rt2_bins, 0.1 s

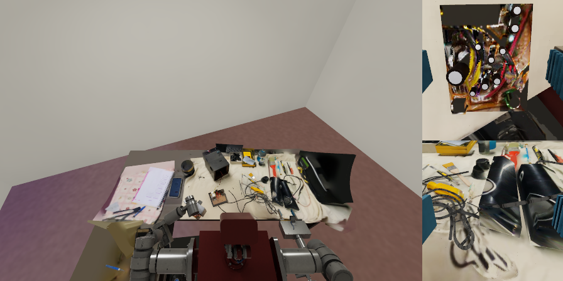R 292 -383 139, 94 2 -34, 2 -100 -1, 74. L 338 190 37, 13 -8 -99, -56 -83 -1, 74. Camera -92 69 1242, 68 2 -74, 0 -100 -2

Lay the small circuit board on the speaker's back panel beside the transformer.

0 128 128 128 128 128 128 0 127 127 127 128 129 128 0
